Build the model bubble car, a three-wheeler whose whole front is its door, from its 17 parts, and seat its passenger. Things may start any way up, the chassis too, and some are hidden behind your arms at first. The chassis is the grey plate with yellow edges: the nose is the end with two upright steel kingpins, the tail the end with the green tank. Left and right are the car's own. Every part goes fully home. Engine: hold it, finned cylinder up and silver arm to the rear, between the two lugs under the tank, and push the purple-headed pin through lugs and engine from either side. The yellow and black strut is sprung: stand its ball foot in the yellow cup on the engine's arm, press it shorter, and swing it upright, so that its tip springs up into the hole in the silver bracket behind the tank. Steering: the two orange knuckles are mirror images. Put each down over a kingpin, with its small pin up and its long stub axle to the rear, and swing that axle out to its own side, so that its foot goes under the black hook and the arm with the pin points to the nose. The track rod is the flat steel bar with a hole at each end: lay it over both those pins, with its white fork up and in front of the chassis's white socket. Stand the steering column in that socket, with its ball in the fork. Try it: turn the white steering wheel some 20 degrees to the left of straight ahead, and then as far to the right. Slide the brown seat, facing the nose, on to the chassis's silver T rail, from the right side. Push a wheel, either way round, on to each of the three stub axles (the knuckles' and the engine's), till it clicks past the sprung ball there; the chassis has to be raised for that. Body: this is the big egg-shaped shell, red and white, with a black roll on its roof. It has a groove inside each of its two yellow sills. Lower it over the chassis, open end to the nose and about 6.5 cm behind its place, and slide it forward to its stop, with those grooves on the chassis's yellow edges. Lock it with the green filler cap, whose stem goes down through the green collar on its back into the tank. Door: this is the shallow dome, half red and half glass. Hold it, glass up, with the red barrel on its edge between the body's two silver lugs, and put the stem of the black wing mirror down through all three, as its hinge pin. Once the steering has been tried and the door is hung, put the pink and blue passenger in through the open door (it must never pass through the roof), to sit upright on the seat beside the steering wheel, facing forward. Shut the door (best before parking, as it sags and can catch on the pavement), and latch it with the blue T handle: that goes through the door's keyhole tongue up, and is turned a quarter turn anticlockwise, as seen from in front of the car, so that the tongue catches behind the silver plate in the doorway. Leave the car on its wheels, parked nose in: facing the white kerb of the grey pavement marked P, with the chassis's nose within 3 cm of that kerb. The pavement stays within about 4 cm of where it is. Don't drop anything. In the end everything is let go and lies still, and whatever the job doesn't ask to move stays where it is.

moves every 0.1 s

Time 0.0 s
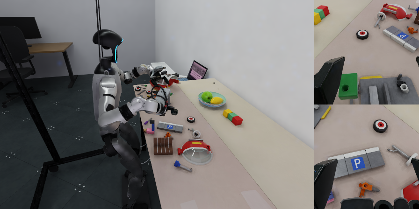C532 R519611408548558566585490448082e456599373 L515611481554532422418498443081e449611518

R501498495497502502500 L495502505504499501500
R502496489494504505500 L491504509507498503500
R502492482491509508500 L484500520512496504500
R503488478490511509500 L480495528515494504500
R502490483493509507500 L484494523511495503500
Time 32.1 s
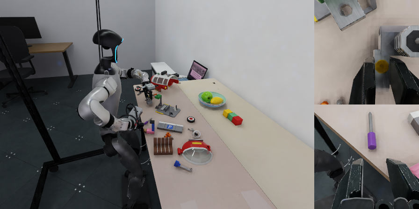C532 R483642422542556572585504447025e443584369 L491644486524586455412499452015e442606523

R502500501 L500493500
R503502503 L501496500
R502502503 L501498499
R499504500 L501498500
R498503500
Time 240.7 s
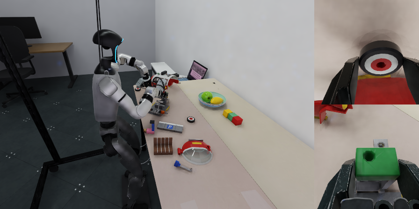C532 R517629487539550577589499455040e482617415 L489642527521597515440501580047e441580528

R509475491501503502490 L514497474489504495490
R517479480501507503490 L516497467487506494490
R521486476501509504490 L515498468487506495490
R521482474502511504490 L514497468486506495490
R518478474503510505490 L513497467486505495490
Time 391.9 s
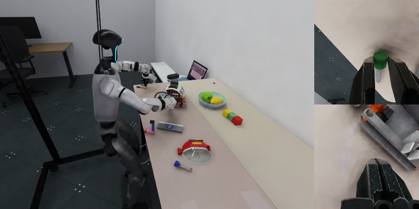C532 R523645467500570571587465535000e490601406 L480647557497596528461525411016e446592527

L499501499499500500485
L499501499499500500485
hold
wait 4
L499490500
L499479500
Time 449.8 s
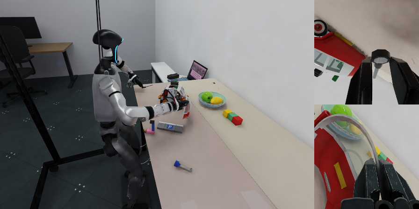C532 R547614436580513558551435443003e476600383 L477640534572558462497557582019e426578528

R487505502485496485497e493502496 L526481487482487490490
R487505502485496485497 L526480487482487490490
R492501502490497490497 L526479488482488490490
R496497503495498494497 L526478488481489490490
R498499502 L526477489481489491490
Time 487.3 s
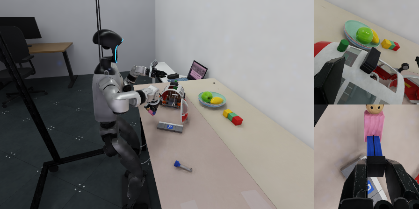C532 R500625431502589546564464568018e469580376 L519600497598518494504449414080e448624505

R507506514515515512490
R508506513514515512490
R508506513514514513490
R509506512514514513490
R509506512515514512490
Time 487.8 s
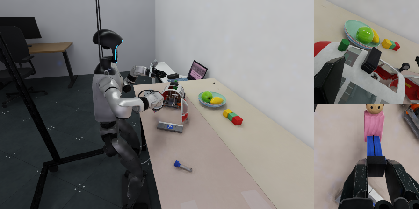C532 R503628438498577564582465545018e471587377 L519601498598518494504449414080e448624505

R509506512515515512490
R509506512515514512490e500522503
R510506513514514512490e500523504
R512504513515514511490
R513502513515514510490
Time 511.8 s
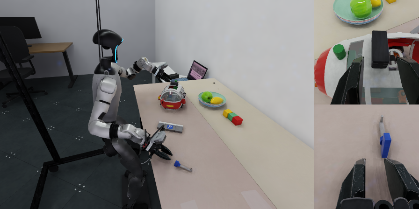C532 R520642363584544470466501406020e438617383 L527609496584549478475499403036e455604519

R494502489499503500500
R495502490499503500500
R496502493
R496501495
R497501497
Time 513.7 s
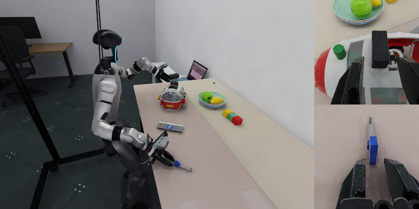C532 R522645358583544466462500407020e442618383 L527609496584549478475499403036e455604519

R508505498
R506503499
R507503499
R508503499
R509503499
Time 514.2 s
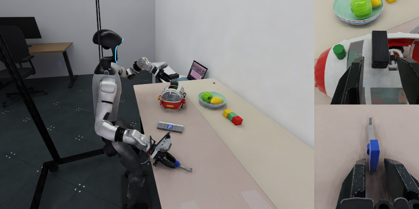C532 R525647356583544466462500407020e445619383 L527609496584549478475499403036e455604519

R506502500
R503501501499499500479
R502499502499498500479
R503499502500498500491
R502499502500499500493
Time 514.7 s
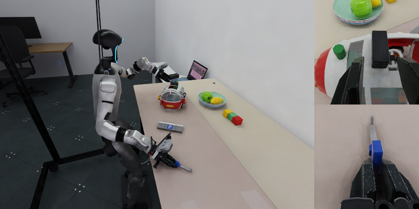C532 R526647356583544466463500407007e446619383 L527609496584549478475499403036e455604519

R502500501500500500493
R502499502500499500493
R502499502
hold
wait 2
R500495500 L499500501
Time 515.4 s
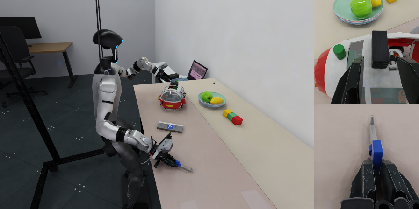C532 R526647356584544467464499407007e446618383 L527609496584549478475499403036e455604519

R500490500 L499499501
R499489501 L498499500
R499490500 L498499500
R499491499 L498499500
R499492499 L498500501
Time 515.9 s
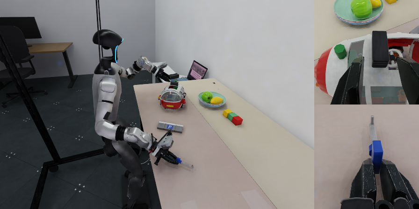C532 R527642357584543468465499406007e446617382 L526608496584549478475499403036e455604519

R498495499 L500501500
R498498499 L503503499
R499500498 L503503499
R499500498 L503503499
R499500498
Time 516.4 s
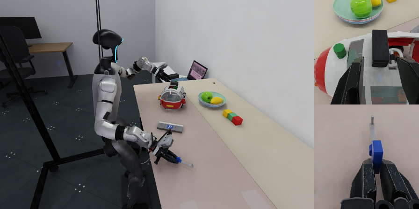C532 R527642357584543468465499406007e446617382 L526609496584549478475499403036e455604519

R499500498
hold
hold
hold
hold
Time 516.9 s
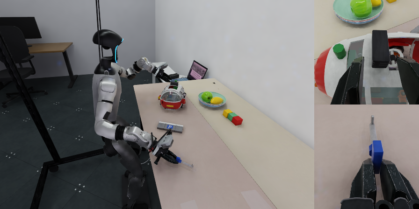C532 R527641357584544468464500407007e446617382 L527609496584549478475499403036e456604519

L507503498
L512507496
L511507498
L510507499
L510505498
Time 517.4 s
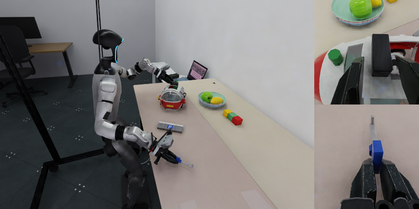C532 R527641357584544468464500407007e446617382 L531611494584549477475499403036e458604518

L510505498
L508505498
L506503499
L506502498
L506503499
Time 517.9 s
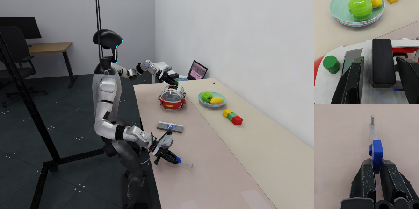C532 R527641357584544468464500407007e446617382 L534613493584550478475499403036e459604516

L507504498
L505502499
L502500500501500499463
L500499500501500499463
L500498501501500499477
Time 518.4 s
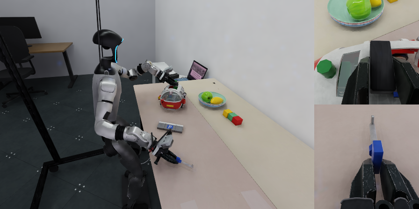C532 R526641356584544468464500407007e446617382 L535615493584550477474499403023e460604515

L501498501500500499477
L501498501500500499477
hold
hold
hold
hold
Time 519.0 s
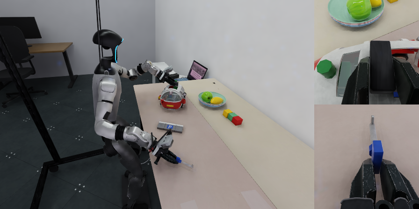C532 R526641356584544468464500407007e445616381 L535614493584550477474499403023e460604516

hold
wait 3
R499499509499496500493 L500489499
R499498517499492501493 L499478499
R500495532499484501493 L507477487496504501490
R501495541499480502493 L516477474493507501478
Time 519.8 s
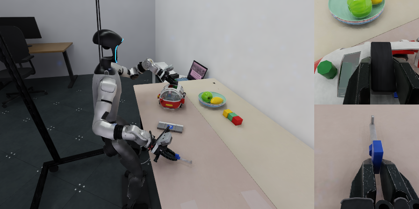C532 R526641362586545475474497404007e443615381 L536613492581554477474498404022e463602515

R501493547500477501493 L524476464490509499478
R502492548500477500493 L525475460490511498478
R501495533501484500493 L518479475493507497490
R501494532501484499493 L511481489496503495490
R500493536501482499493 L506483497498500494490
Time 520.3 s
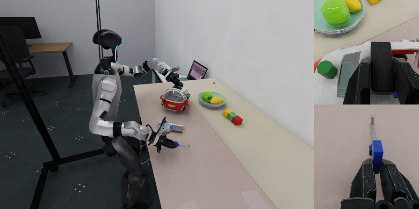C532 R526638378589545500501497400007e442613379 L542611482576555466466488407022e470597509

R500494529501486499493 L505481495498501494490
R500491531501485498493 L504481493498502494490
R499490535502482498493 L504481493498502494490
R497487543502478497493 L503483493498502494490
R495486544502477497493 L503485494498502495490
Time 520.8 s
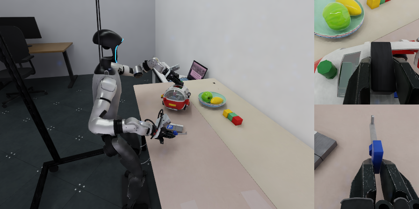C532 R525634392586544524528498404007e442610377 L542609482577553465465489407022e470597509

R493486544502477497493 L502490496498501497490
R492486543502477497493 L501495499
R490486542502477497493
R489486541502477496493
R487485541502477496493
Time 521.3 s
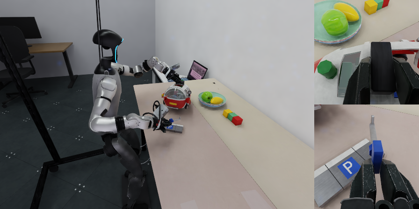C532 R521629410574541553558499419007e444608375 L543606481578551463464488407022e470596509

R485486540501477497493
R483487538501477497493
R483488536501478497493
R488492525501485498493
R489494522501486498493
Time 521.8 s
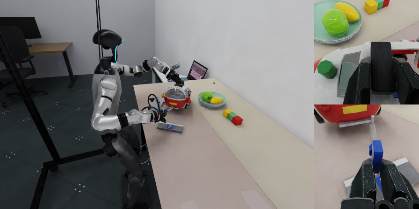C532 R515625424556539573579499439007e447606374 L543607481578551464464488407022e470596509

R489495521502487498493
R488494521501486498493
R491495515501490499493
R493496513501491499493
R495496513502492499493
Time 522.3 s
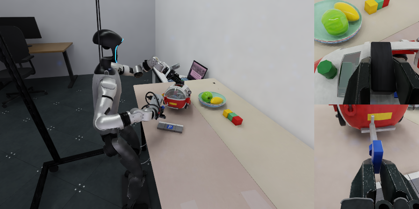C532 R511623430544538581588499452007e450605374 L543607481578551464464488407022e470596509

R496496512502493499493
R496497510502494499493
R496498509502494499493
R497497509502494499493
R497497509502494499493
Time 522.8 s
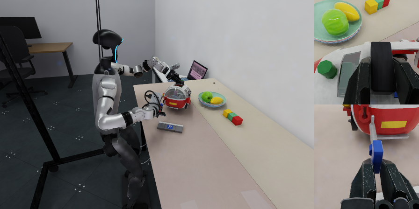C532 R510623434537536586592500461007e452606375 L543607481578551464464488407022e470596509

R498498506501496499493
R499499504
R500499502
R501498502
R501497501
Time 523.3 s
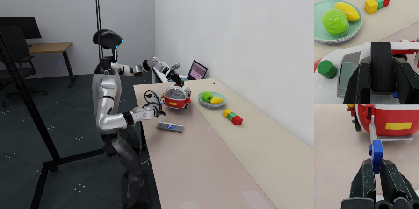C532 R509623435535536586593500463007e453606375 L543607481578551464464488407022e470596509

R501497501
hold
hold
hold
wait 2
R501502503501499501493
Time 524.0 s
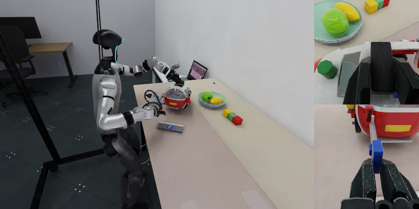C532 R509622436535536587593499463007e453606375 L543607481578551464464488407022e470596509

R501503506
R501504507
R500505507
R501506506
R501507506499500502493
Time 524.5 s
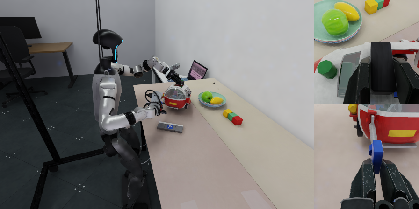C532 R510623439533534588594499465007e455607376 L543607481578551464464488407022e470596509

R501506503
R500505501
R500504500
R499503500
R500503500
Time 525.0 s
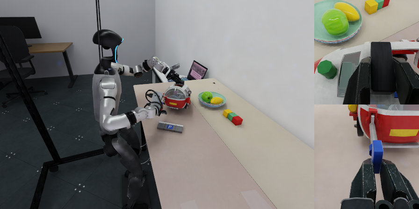C532 R510623439533535588594500465007e456608377 L543607481578551464464488407022e470596509

R499503499
R499502500
hold
hold
hold
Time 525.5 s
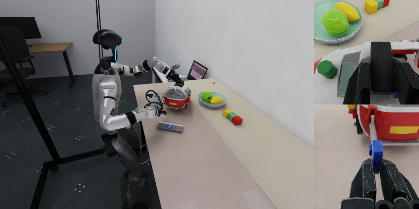C532 R510624439533536588594501465007e456608377 L543607481578551464464488407022e470596509

hold
R500499500
R501499500
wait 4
R502500502
R502500503
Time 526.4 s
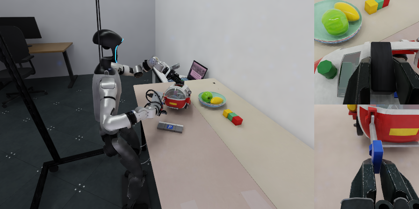C532 R510624440533535588594500465007e456608377 L543607481578551464464488407022e470596509

R502501504
R502502505
R502502505
R502502505
R502502505
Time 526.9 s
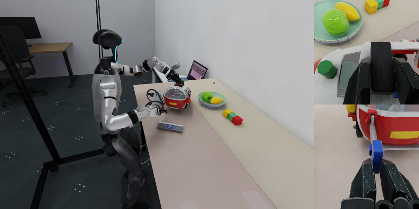C532 R511624442532536588594501465007e458609378 L543607481578551464465488407022e470596509

R503502506
R503502506
R503502506
R503502506
R503503506
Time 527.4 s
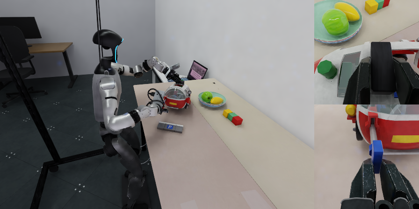C532 R512624444532535588594501465007e460610379 L543607481578551464465488407022e470596509

R502502504
R501502502
hold
hold
R501503503
R502504505
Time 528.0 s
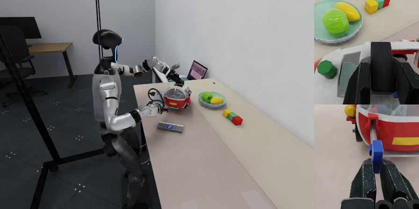C532 R513625446532535588594501465007e461611380 L543607481578551464465488407022e470596509

R503504507
R503504507
R502503504
R502503504
R503503505
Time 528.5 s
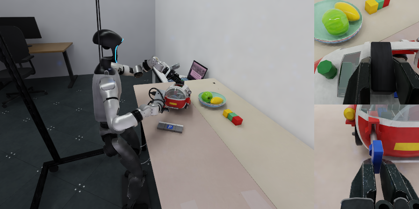C532 R514625448532535588594501465007e463612382 L543607481578551464465488407022e470596509

R502503504
R501503502
R500503500
R500503500
R500502500
R500502500
R500502500
R500502499
R500502499
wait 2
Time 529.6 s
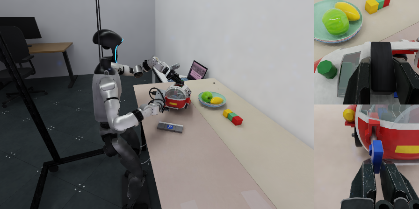C532 R514625449532535588594500465007e464612382 L543607481578551464465488407022e470596509

hold
R501503501
R502504503
R503504505
R503502506500499500493
R503502507 L499499498
R503502507 L499499496
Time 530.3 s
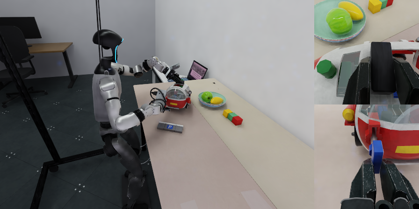C532 R516627451532536588594501466007e465613384 L543607483579551466467490406022e470596509

R503501508 L499499495
R503499509 L499500494
R502497507 L499500494
R501495505 L499500494
R500493504502500498493 L498501494
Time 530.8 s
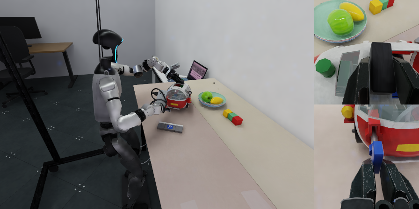C532 R516629453532538587594502465007e466614385 L543606483579551466467490406023e470596509

R500493504502499498493 L498501495
R500493505502499498493 L498501496
R500493504502499498493 L499501496
R500493504502499498493 L499501496
R500493504502499498493 L499502497
R500493504502499498493 L499502497
R500493504503499498493 L499501497
R500493504503499498493 L499502497
R500493504502499498493 L499502497
R500493504502499498493 L499502498
R500493504502499498493 L499502498
R500493504502499498493 L499502497
R499493501501499498493 L499502497
R498494499499499499493 L499502497
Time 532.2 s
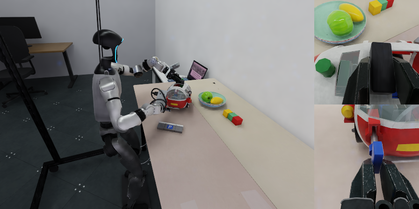C532 R516629452532539586594501465007e466613385 L543606483579550466466489406023e470596509

R497494497498499499493 L499502498
R497494495498499500493 L499502499
R496494495498499500493 L499502499
R496495495498499501493
R497495497 L500501502
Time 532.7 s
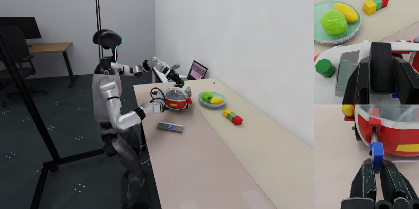C532 R515628450532544584594499465007e466611383 L543606480578550463464487408023e470596509

R498496500 L500501504
R498496501 L500501504
R499496501 L501501504
R499496501 L501500504
R499496501 L501500504
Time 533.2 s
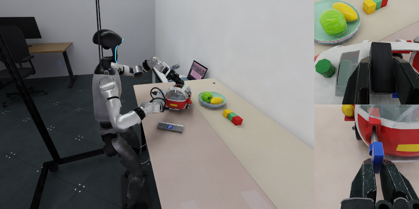C532 R515628449532544584594499465007e466611383 L543606480578551462464487408023e470596509

R499496501 L501500504
R500497501 L501500503
R500497501 L501500503
R500498501 L501500504
L501500503
L501500502
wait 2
R501501502501499499493
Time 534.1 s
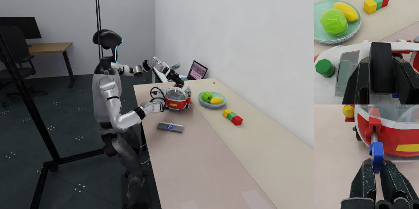C532 R515627450532543584594499465007e466611383 L543606481578551463464488407023e470596509

R502504503502498498493
R503506504502497498493
R504506504501497498493
R503504506
R503504507
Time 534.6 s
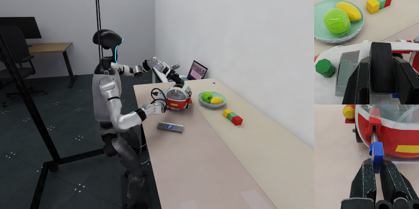C532 R516629451530540587595499468007e467612384 L543607482579551465466489407023e470596509

R502503508 L499499498
R502502509 L499499496
R501502506 L499499494
R501502504 L498500493499503500490
R500501502 L498500493499503500490
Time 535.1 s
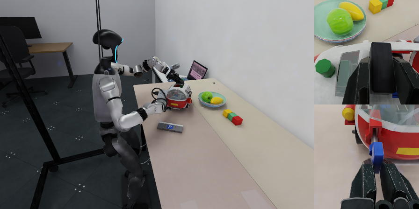C532 R517629453530540587595498468007e468613386 L543607483579551466467490406023e470596509

R500501502 L499499494
R500501502 L499499495
R500501502 L499500496
R500501502 L499500496
L499500498
L499500498
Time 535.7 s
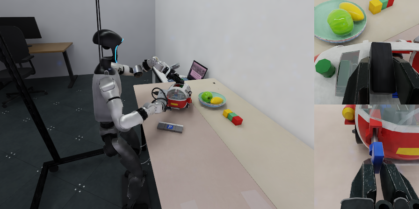C532 R517629454530540587595498468007e469613386 L543607483579551466466490406023e470596509

L499500497
L499500497
L499500497
L499500497
L499500498
L499500498
L499500498
L499500497
R498501498499501501493 L499500497
R497501495498502502493 L499500498
R497501495498502502493 L499500498
R496501494498502503493
R496501492498502503493
R496502493498502503493
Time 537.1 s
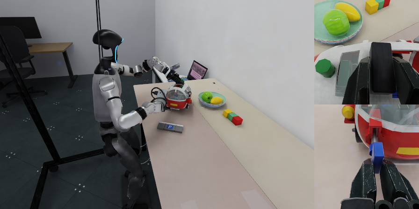C532 R516629452531543585594498466007e468612385 L543607481578551464464489407023e470596509

R498502495499502502493
R499501498 L501500503
R499501498 L501500503
R499502498 L501500503
R499502498 L501500503
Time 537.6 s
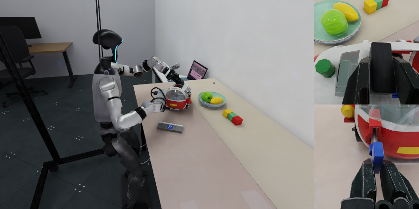C532 R516629451531544584594499466007e467612384 L543607481578551463464488408023e470596509

R499501498 L501500503
L501500503
L501500503
L501500503
L501500503
L501500503
L501500503
L501500503
R501503502501499498493 L501500502
R503505503502499496493 L501500502
